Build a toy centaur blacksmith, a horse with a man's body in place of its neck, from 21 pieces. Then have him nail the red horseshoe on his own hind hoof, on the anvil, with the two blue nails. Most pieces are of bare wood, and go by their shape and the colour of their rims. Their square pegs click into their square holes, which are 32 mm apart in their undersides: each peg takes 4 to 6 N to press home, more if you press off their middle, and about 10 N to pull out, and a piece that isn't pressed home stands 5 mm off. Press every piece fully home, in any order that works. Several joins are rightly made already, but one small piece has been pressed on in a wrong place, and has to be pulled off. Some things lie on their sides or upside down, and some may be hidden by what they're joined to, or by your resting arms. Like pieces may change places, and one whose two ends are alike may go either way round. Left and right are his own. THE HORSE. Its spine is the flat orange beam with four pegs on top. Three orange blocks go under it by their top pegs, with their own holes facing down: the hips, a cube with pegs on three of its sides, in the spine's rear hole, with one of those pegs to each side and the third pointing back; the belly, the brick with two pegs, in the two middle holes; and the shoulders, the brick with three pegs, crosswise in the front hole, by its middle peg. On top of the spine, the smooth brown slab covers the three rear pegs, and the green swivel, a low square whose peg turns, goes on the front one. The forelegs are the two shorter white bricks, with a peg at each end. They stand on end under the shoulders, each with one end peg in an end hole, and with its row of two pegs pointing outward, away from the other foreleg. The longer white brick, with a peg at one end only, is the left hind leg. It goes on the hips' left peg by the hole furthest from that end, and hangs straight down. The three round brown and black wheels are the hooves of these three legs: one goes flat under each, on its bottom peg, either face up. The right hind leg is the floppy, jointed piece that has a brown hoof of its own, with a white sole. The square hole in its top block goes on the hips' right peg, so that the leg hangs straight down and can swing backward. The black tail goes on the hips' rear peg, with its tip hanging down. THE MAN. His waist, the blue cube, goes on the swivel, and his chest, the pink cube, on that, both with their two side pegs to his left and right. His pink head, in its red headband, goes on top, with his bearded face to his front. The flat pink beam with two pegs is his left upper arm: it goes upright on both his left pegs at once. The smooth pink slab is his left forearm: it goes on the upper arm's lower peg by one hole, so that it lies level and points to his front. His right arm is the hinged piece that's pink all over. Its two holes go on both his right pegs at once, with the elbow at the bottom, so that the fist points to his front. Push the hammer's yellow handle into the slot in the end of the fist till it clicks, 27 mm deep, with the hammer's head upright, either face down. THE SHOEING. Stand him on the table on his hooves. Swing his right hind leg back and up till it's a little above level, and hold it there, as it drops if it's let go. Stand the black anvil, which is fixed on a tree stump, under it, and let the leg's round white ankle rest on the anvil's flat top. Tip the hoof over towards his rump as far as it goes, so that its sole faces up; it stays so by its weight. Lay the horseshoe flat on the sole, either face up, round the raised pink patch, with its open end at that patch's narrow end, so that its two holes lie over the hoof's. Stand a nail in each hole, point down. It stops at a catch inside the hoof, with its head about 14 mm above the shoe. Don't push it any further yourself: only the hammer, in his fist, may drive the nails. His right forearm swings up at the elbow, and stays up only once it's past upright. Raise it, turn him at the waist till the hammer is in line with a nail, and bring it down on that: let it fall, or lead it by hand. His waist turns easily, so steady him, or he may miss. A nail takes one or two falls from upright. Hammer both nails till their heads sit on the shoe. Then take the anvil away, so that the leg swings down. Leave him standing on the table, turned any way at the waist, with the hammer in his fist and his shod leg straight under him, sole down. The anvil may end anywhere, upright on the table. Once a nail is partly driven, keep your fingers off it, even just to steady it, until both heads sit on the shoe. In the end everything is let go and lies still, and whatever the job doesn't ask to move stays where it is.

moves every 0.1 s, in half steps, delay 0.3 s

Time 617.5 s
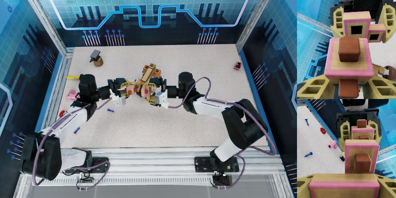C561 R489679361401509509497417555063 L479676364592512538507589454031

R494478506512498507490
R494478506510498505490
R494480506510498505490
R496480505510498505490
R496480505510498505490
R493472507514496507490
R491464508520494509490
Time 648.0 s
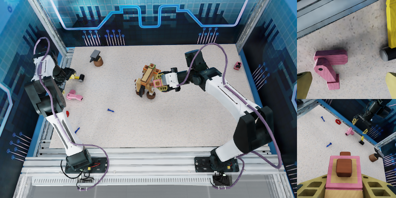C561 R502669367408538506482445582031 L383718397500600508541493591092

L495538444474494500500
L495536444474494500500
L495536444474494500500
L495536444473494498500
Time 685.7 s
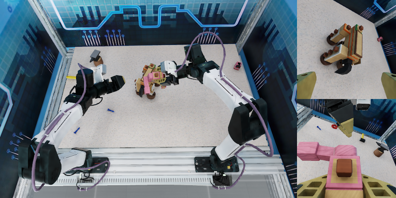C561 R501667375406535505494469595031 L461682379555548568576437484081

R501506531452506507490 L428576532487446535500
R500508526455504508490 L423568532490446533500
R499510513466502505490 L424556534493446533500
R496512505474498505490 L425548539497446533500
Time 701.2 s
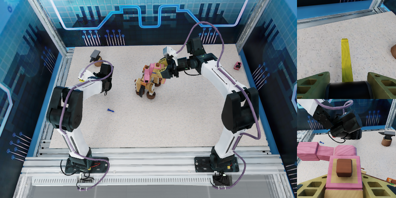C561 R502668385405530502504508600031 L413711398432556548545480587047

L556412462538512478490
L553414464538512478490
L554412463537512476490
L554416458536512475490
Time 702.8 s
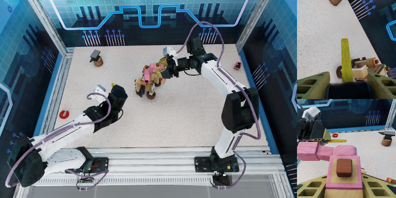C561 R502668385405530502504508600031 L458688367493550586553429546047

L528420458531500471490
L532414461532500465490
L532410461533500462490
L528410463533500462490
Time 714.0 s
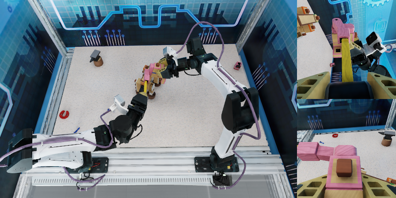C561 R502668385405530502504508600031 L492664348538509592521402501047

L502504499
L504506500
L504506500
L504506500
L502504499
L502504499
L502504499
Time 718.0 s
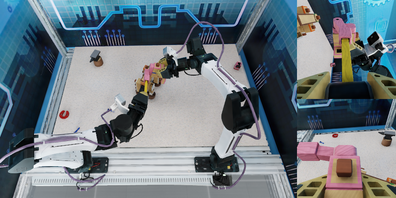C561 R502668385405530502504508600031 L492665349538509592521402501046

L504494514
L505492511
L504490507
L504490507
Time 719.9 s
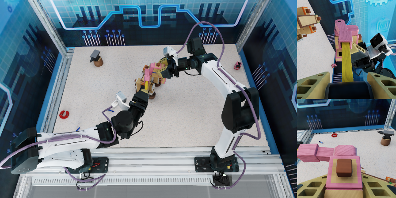C561 R503669386405530502505508600031 L493666353538510592522403501046

hold
hold
R497492488498494504490 L496504505499498503490
R494484475494490506490 L490510511499496506490
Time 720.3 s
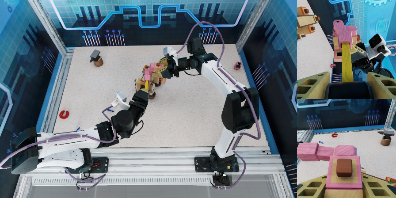C561 R503668386405530502505508600031 L493665353538509592522402501046

R491476463492484510490 L485516517500492507490
R488470451490480514490 L481522522498490508490
R487468454490480514490 L483522518498490508490
R485464448491478515490 L479526518497488509490
R484460441489476516490 L475532521496486512490
R482456438489474519490 L474534522496484512490
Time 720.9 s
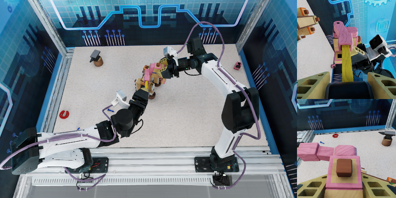C561 R503668385404529501504509600031 L493665354538509592522402500046

R482456438489474519490 L474534522496484512490
R480452432490472521490 L470538524496482512490
R479450426488468522490 L467540526495482515490
R478446421486466523490 L465542527494480516490
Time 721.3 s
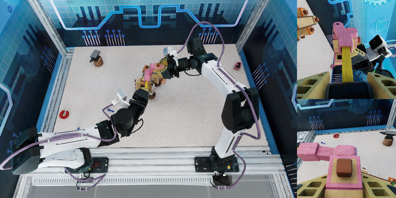C561 R503668385404529501504510599031 L493665354538509592522403500046

R475444416486464526490 L462546529494478516490
R474442412484464527490 L460548530495478518490
R474442412484464527490 L460548530495478518490
R473442410484462527490 L459548529494478516490
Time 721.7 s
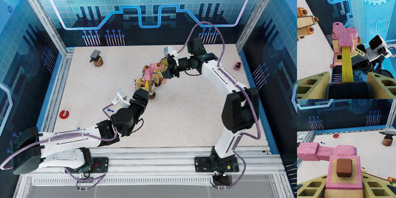C561 R503668385404529501504509599031 L493665355539508592522402500046

R475444409483462525490 L460548526492478517490
R475444409482462524490 L460548526492478517490
R474444407480462525490 L460548526492478517490
R474444407480462525490 L460548526492478517490
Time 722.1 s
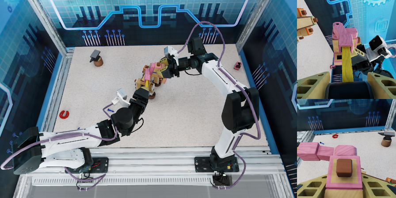C561 R503668386404529502504508600031 L493665355539508592522403499046

R475444409480462525490 L460550526492478517490
R474444407480462525490 L460550526492478517490
R475444409480462525490 L460548526492478517490
R475444409480462525490 L460550526492478517490
R477452420484468522490 L465544523494480516490
R480458432486472519490 L470538519494484513490
R483464444489476516490 L475534516496486512490
R487470454491480513490 L480530513495488510490
R490476466493486512490 L483524511497492509490
R492482477495490508490 L487518506497494507490
R496486486498494504490 L491514504497496507490
R497492492499496503490 L494512502498498504490
R498494497499498503490 L496510500
R498494497 L496510500
R501496502500500500490 L497506499499500503490
R503500508502502499490 L499504498
R503502512503504498490 L502502496498502501490
R504504517504506495490 L504500495500504500490
R504506517504506495490 L504500495
R504506517504506495490 L504500495
R504506517504506495490 L504500495
R504506517504506495490 L504500495
R504506517504506495490 L504500495
R504506517504506495490 L504500495
R503506515504506495490 L504500495
R503506515504506495490 L504500495
R501506513503504498490 L502500496
R501506513503504498490
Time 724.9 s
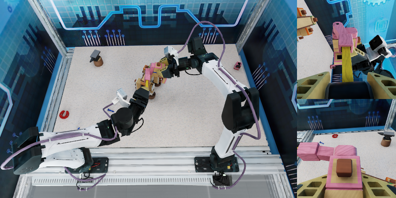C561 R503668386404529502504508600031 L493665355539508592522403499046

R501506513503504498490
R501506513503504498490
R501506513502504496490
R501506513503504498490
R501506513503504498490
R502506511503504498490
R503506512503504498490
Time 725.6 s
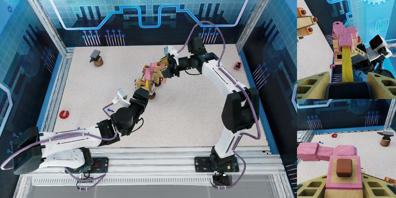C561 R503668386404529502505507600031 L493665355539508592522403499046

R503506512503504498490
R502506511503504498490
R503506512503504498490
R503506512503504498490
R500506512503504498490
R503506512503504498490
R503506512503504498490
R503506512503504498490
R503506512502504496490
R495494489498496504490 L488516508497492507514
R486480464492486510490 L475530516494486513514
R487482465492486510490 L476532518494486513511
R488482467492486510490 L476532518495484515500
R507478470494488509490 L479530516496486512500
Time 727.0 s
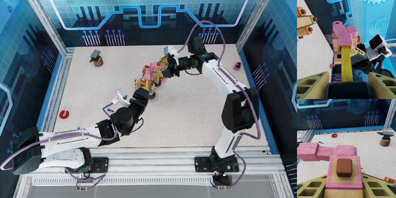C561 R503668386405530503505507600031 L493665355540508591522403499054

R524474470494488509490 L479530516496486512500
R538470471494486509490 L479530516496486512500
R551468472492488510490 L479530516496484512500
R560472478490490506490 L479528516496484512500
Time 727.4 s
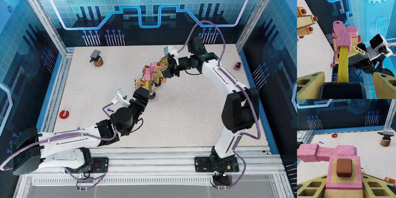C561 R503668386405530502504507600031 L493665355540508591523403499059

R563478479487492506490 L478528517496484512500
R538482497486504500490 L466528496496484512500
R516488511485514495490 L457526473496484512500
R491494527487524491490 L455542474490482511500
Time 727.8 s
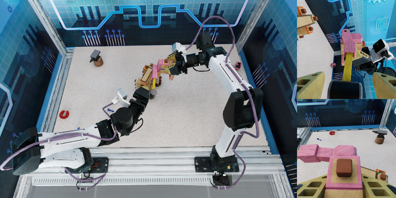C561 R513665389405532505506503600031 L493665355540508591523403499060

R479490545491530489490 L452560492484476512500
R470486550495532492490 L467582538479470516500
R465484549497530492490 L479592568475470516500
R466482543498526494490 L490590580476472515500
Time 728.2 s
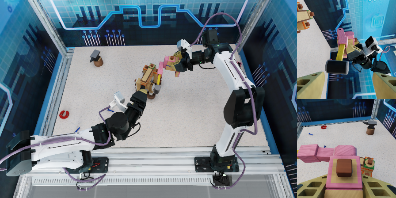C561 R519667395409539515518504598031 L492662349543506590519402498060

R458490549500524496490 L496580590476476511500
R446502553498524497490 L504560588479480504500
R440508550499520498490 L506550584479482501500
R432512541499514503490 L506552579481482500500
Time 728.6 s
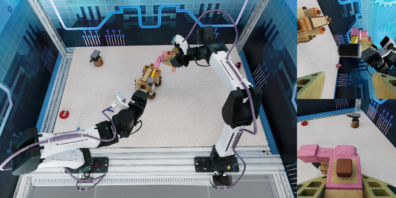C561 R517668404417547529534501594031 L491673356536517592523403509060

R431508533502508506490 L503550574481484500500
R432500524504504509490 L499550569482484502500
R436492519505500511490 L497544562485484503500
R450480511505498511490 L492538548489484505500
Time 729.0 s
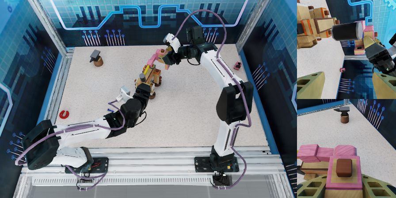C561 R511674412424553537543500590031 L494679367533524591521404518060

R461480506506498513490 L488538544490484506500
R468482499506496513490 L485538543490482506500
R469488496505496511490 L483538544490482506500
R469500492502494511490 L482538542490482506500
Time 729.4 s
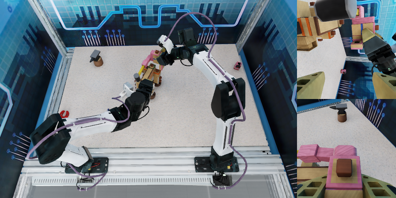C561 R505679415425554538546500589031 L497682373534528590519404523060

R468508487499494510490 L481538541489482509500
R470516486497494509490 L481538541489482509500
R470518486497494509490 L480540539489482509500
R470514486497494509490 L478542536490482511500
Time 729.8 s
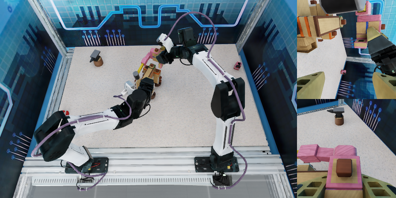C561 R505678417425552541546497589031 L498683376534529589517405525060

R471508485497494509490 L477542531490482511500
R471500485497494509490 L475538528492482510500
R472498482497494509490 L474534526492482510500
R472498482497494509490 L474534526493482512500
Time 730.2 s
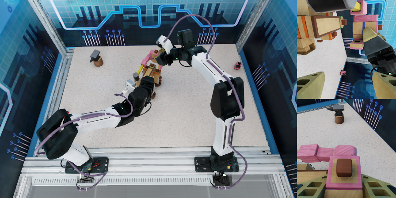C561 R504681418425552541547498588031 L499684378534530589517405526060

R472498482498494508490 L474534526493482512500
R472498482498492508490 L474534526493482512500
R472498482497492509490 L474534526493482512500
R472496482497492509490 L474534526493482512500
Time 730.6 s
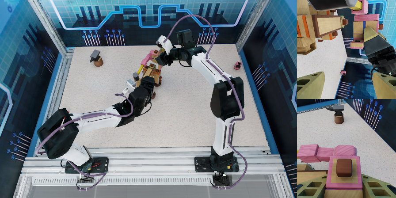C561 R504681418425552541547498588031 L499684378534531589516405527060

R472496482497492509490 L474534526493482512500
R474496481497492509490 L474530522495484510500
R474494481497492509490 L476518515497486507500
R474494481497492509490 L484506508500490504500
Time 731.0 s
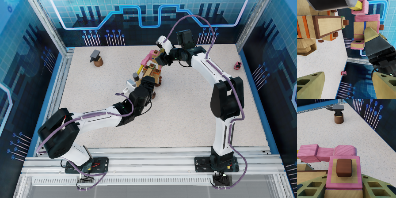C561 R504681418425552541547498588031 L499685379533532589517405528060

R474494481497492509490 L487502506501492502500
R474494481497492509490 L490500506501494502500
R474494481498492508490 L490500506501494502500
R475496483498492508490 L490502506501494502500
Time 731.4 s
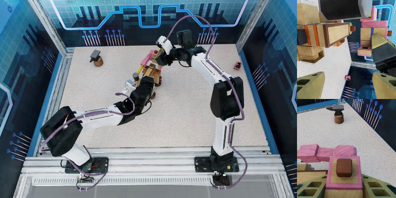C561 R504681418425552541547498588031 L497688380529535589519407531060

R480494484498494508490 L492500505501494502500
R485494488498494508490 L492502505501494502500
R488492489498496508490 L492500505501494502500
R488490489500494507490 L492500505501494502500
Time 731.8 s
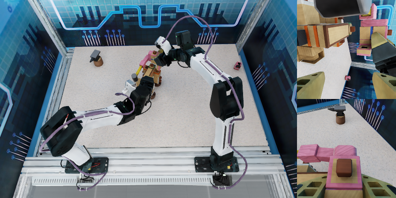C561 R502682417424552540546499589031 L497688381528535589519407531060

R488492489499494506490 L492502505501494502500
R488490489499494506490 L492502505501494502500
R488490489499494506490 L492500505501494502500
R488490489499494506490 L492500505501494502500
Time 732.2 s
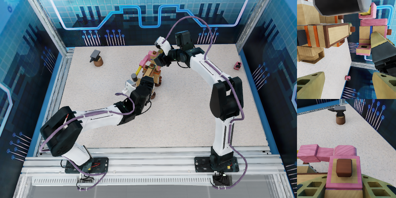C561 R502682417424551540546499589031 L497688381528535589519407531060

R488490489499494506490 L492502505501494502500
R488490489499494506490 L492500505501494502500
R489490490499494506490 L492500505501494502500
R492492491 L492500505501494502500
R495494496 L492500505501494502500
R499494498 L492500505501494502500
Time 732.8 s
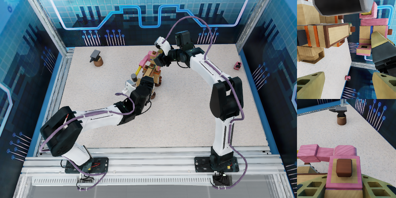C561 R501682416423551539545500589031 L497688381528535589519407531060

R499494498 L492500505501494502500
R499494498 L493502504
R499496498 L494502502
R500494500
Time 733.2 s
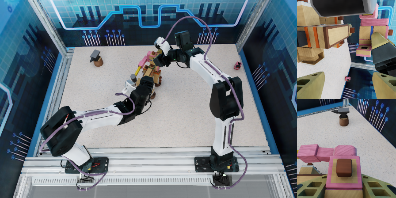C561 R501681416422550538544501590031 L496688381527535590518407531060

R499494498
R500494500
R494500499501502502490
R491504497
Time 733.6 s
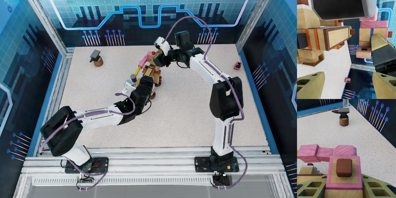C561 R501681416422550538544501590031 L496688381526535590518407531060

R491504497
R491506497500504500490
R493506500501506502490
R498510501503506501490
R502510503502506499490
R507502507503506498490
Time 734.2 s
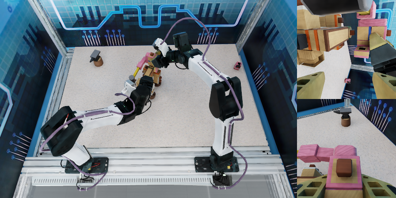C561 R498683415421549537543502590031 L496688381526535590518407531060

R507496507503506498490
R507498507503506498490
R507498507503506498490
R507498507503506498490
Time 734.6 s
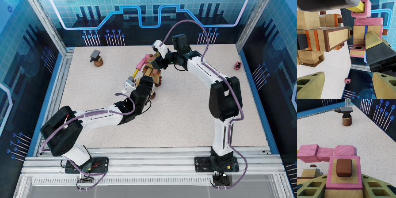C561 R498685414421549536543504590031 L496688381526535590518407531060

R507498507503506498490
R507498507503506498490
R506498506503506498490
R505496504
R506496501
R504496500
R504496500
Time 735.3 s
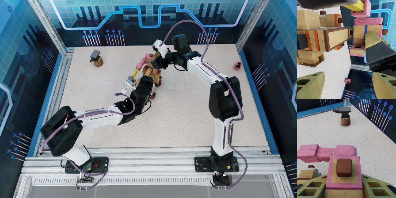C561 R498685415421549538545503589031 L496688381526535590518407531060

R504496500
R504498500
R504496500
R504496500
R504496500
R504498500
R504496500
R504496500
R504496500
R504496500
R504496500
R504496500
R504496500
R506498498502506499490
R506498498500508500490
R506498498500508500490
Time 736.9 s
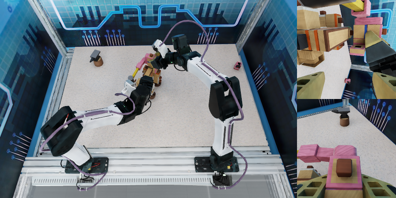C561 R498685415422549539545502589031 L496688381526535590518407531060

R503500498498506501490
hold
hold
hold
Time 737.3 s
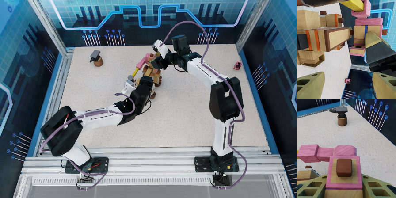C561 R499685415423549542548501588031 L495688381526535590519407531060

hold
hold
R499496498
R497492499
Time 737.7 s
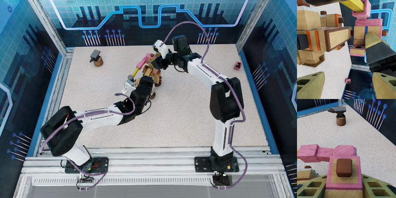C561 R499685415424549542550502587031 L495688381526535590519407531060

R497490499
R497490499
R497490499
R497490499
R497490499
R497490499
R497490499
R497492499
R497492499
R499492498
R497492499
R497492499
R497492499
R499492498
R497492499
R497492499
R497492499
R497492499
R499496498
R499502498
R499506498
R499512498
R499512498
R499512498
R499510498
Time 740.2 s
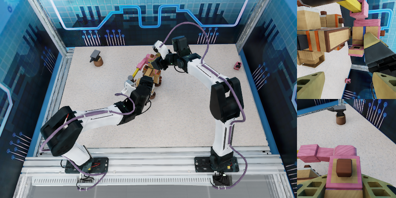C561 R499686415424550543550502587031 L495688381526535590519407531060

R499510498
R501508497
R501508497
R501508497
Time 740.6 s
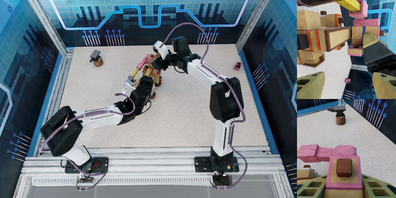C561 R499686415424549543550501587031 L495688381526535590519407531060

R501508497
R501508497
R501510497
R501508497
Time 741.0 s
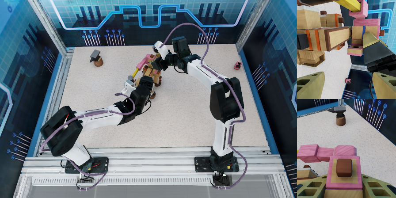C561 R499686415424548543550501587031 L495688381526535590519407531060

R501508497
R501508497
R501508497
R501508497
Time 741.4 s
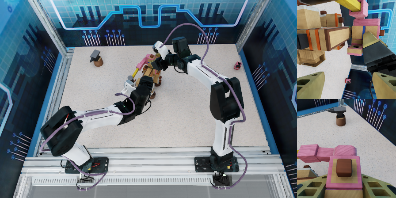C561 R499686415424548543550501587031 L495688381526535590519407531060

R501508497
R501508497
R501508497
R501508497
R501508497
R501508497
R501508497
R501506497
R501506497
R501506497
R505520497495500496490
R511532495491502494490
R516544495487504491490
R522556493484506489490
R525564494481506486490
R528570492478508484490
R530576491476508482490
R528576492476508482490
R530580491476508482490
